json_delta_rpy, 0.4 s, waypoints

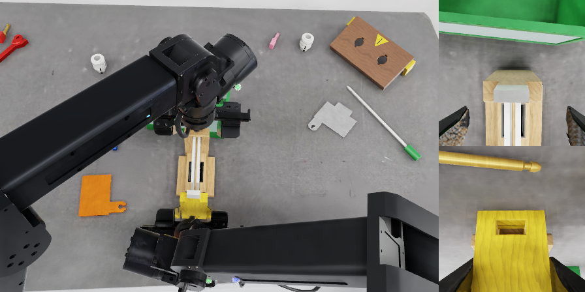R 209 7 45, 69 -4 -72, 7 100 0, 48. L 330 -3 135, 25 -3 -97, -6 -100 1, 67. Camera 1 4 704, 46 -7 -89, -4 -100 5

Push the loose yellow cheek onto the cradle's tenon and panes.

{"right": {"position": {"x": -0.3, "y": 0.0, "z": 0.0}, "rotation": {"roll": 0.1, "pitch": 0.1, "yaw": 0.0}, "grip": 0.03}, "left": {"position": {"x": 13.6, "y": 1.6, "z": -45.3}, "rotation": {"roll": 0.4, "pitch": 0.1, "yaw": 0.8}, "grip": 0.58}}
